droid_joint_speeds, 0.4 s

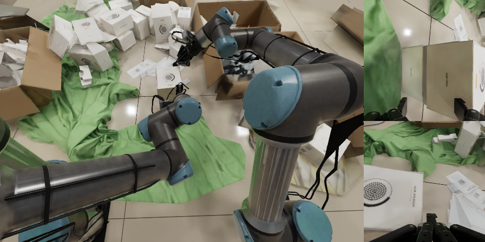R joints 96 -51 72 -113 -48 89, 699 8 168, -4 67 -74, 99 13 6, 0. L joints 23 -75 116 -145 -50 22, 497 -6 145, 67 8 -74, 73 8 67, 73. Camera 69 1 751, 46 -2 -89, -3 -100 1

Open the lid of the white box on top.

[0.00, 0.00, 0.00, 0.00, 0.00, 0.00, 1.00, -0.03, -0.03, 0.01, -0.06, 0.17, 0.03, 0.16]
